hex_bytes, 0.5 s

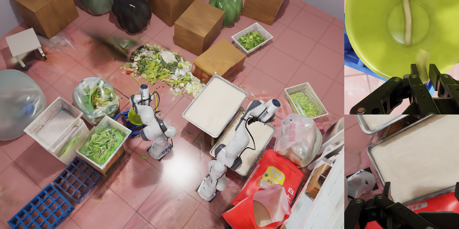R 649 1988 969, -22 98 5, 87 17 46, 88. L -255 2389 1315, -9 99 -6, -70 -2 71, 22. Camera 2611, 1 89 46, 100 -1 0

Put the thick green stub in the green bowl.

800800800800800800001A4790E98282A79270FFF2
